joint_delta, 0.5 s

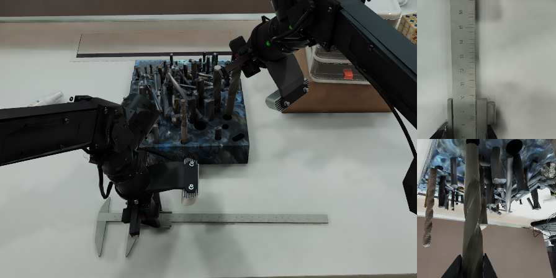R joints 23 118 119 -49 -11 166, 499 -71 207, 51 42 -75, -63 78 1, 16. L joints -28 115 79 -46 15 64, 324 78 14, -3 -30 -95, -100 5 1, 29. Camera -124 13 718, 66 -4 -75, -5 -100 1

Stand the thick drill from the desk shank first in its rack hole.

R495501483514481474484 L500500500500500500489
